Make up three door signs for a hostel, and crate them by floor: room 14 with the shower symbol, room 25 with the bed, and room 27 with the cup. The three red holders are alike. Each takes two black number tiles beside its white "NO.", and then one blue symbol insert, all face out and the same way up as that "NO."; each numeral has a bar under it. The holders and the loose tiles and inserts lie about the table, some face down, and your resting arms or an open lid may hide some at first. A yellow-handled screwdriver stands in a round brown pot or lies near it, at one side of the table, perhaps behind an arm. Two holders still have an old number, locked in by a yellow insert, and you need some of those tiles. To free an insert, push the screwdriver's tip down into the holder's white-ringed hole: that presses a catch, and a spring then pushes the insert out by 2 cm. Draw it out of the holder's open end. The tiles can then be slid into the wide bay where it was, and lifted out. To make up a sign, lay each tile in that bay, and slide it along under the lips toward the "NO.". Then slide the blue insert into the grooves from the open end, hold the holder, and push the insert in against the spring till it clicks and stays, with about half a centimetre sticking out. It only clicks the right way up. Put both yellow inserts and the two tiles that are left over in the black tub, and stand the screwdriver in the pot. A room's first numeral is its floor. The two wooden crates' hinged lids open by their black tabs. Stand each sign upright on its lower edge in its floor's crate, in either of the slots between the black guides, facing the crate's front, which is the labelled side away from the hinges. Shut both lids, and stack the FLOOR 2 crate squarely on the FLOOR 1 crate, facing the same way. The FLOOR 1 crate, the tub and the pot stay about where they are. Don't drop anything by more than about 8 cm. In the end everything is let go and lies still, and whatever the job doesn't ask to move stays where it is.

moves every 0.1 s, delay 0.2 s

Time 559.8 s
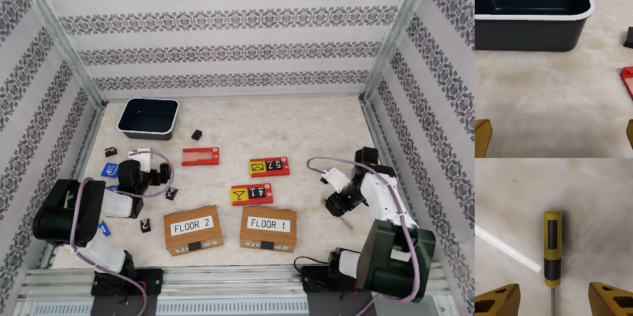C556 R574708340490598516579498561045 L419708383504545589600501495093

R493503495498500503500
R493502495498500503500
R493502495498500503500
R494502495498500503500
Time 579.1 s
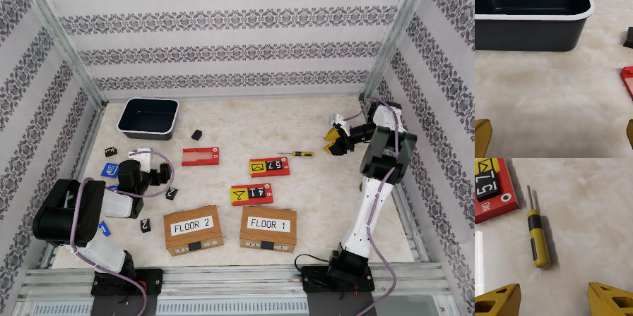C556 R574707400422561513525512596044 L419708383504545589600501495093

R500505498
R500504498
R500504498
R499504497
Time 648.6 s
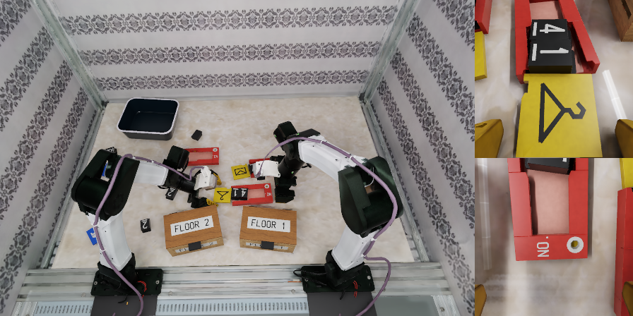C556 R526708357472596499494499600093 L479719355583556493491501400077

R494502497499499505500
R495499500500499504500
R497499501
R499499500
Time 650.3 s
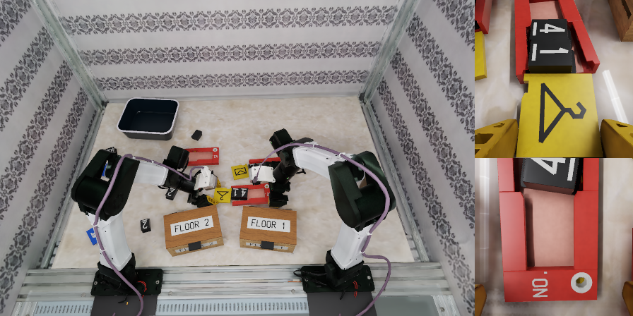C556 R520716358465594498492499600093 L479719355583556493491501400056

R496510497498501499500
R496511496
R495509497
R496506498
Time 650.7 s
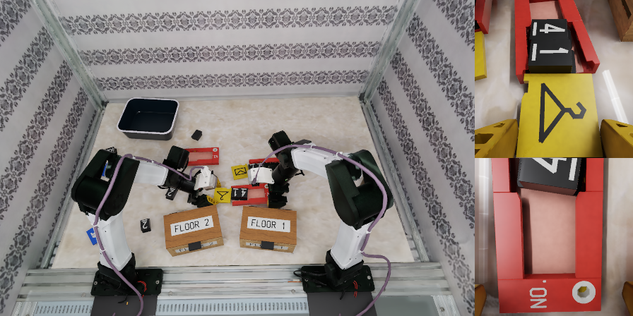C556 R520718357466594497492500600093 L479719355583556493491501400055

R497503500
R497502500
R498502500
R498502500
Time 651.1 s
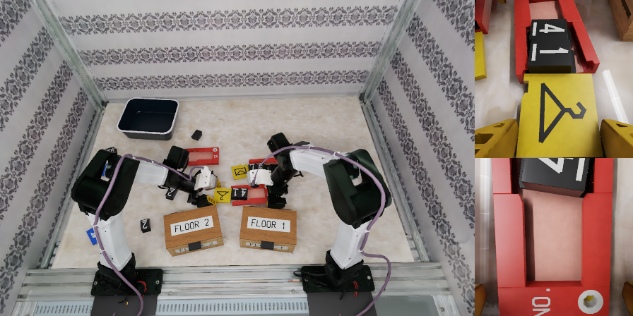C556 R520719357466594497492500600093 L479719355583556493491501400055

hold
hold
hold
hold
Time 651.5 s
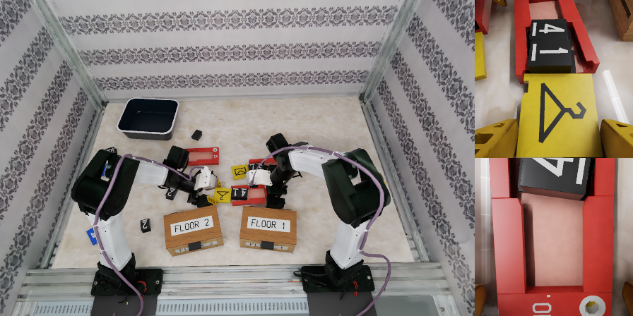C556 R519720357466594496493501600093 L479719355583556493490501400055

hold
R501499501500500499469
R501499501500500499469
R501499500500500499483
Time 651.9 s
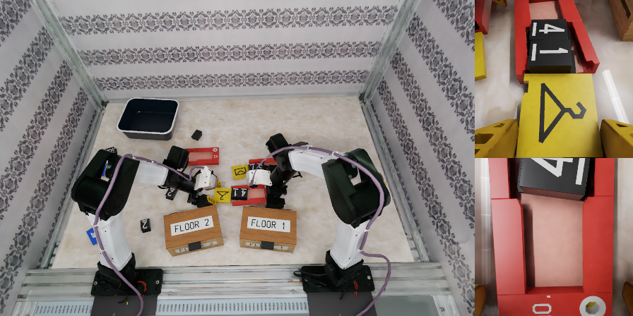C556 R519720357466594496493501600079 L479719355583556493490501400055

R500499501500500499492
R500499502500500499492
R500499502501500499492
R500500502
R500501502
R500501502
hold
R500501502
R501501502
R501501502
R501501501
hold
L500498500500500503500
L500497500500500505500
L498495501500500507500
L495494502500500509500
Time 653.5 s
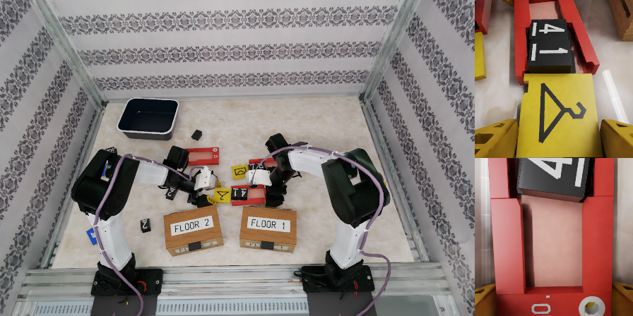C556 R519720357466594497493501600070 L479719355583556492490501400055

L493494503501499508500
L491495505502498507500
L491494508504498505500
L491493509504498504500
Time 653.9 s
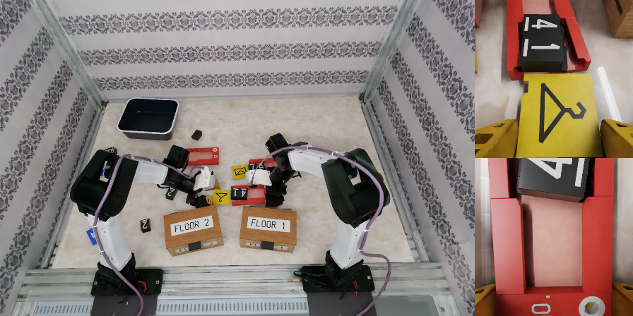C556 R519720357466594497493501600070 L478719354580558490489497401055

L493493510505498504500
L494493511505498503500
L496493511505498503500
L496493511505498503500
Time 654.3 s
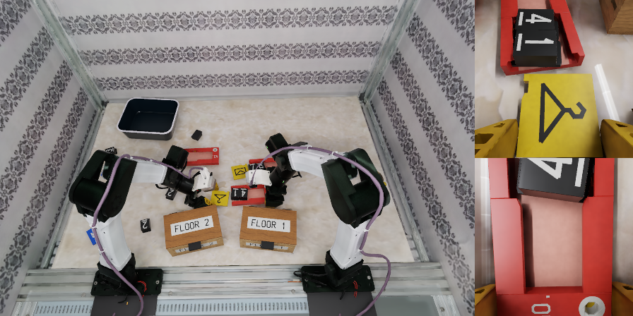C556 R519720357466594497493501600070 L477719353579560489489496401055

L497493511505498503500
L497493511505498503500
L498493511504498502500
L499493510504499501500
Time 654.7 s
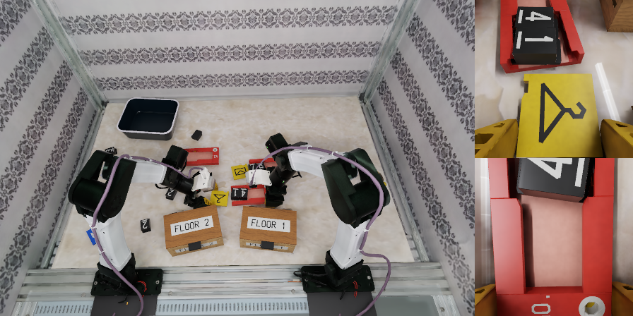C556 R519720357466594497493501600070 L476719353579561489489497401055

L501495507
L501497504
hold
hold
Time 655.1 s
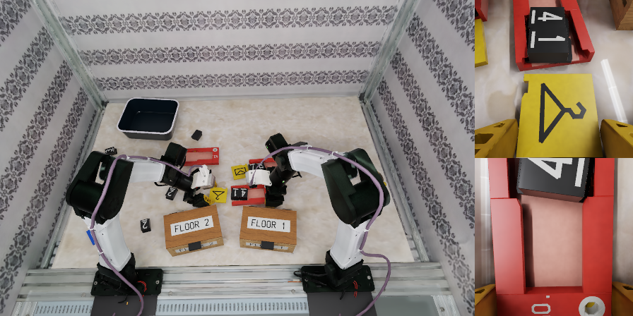C556 R519720357466594497493501600070 L476717355578563493491500400055

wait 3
L498492495496499501500
L496485490492498503500
L494467492491494506500
L493454494491490508500
L484450508491483511500
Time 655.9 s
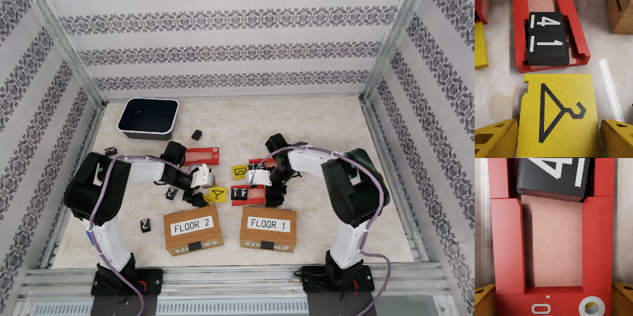C556 R519720357466594497493501600070 L475714355577563492491498400055

L476454519490478512500
L467464529489474513500
L461472534488472513500
L463480532489474511500
